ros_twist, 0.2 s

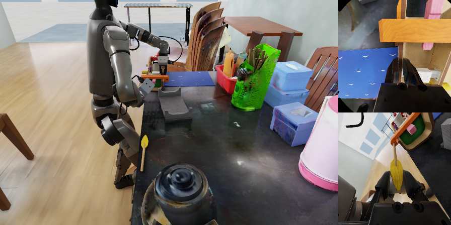R 88 12 60, 23 95 -22, 62 -32 -72, 25. L 279 146 58, -9 -20 -98, -91 42 0, 8. Camera -124 -886 519, 33 78 -54, 92 -39 0

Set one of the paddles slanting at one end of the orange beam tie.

right_twist: {linear: {x: 0.011, y: 0.022, z: -0.004}, angular: {x: 0.00, y: 0.00, z: 0.00}}
right_gripper: {position: 0.001}
left_twist: {linear: {x: 0.000, y: 0.000, z: 0.000}, angular: {x: 0.00, y: 0.00, z: 0.00}}
left_gripper: {position: 0.000}
